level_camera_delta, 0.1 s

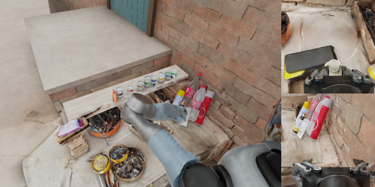R 690 867 502, -27 58 77, 94 0 33, 104. L 135 968 765, -30 78 54, 86 -1 50, 27. Camera 1099, 1 69 72, 100 -1 0

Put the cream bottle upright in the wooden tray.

L501501501500500500488
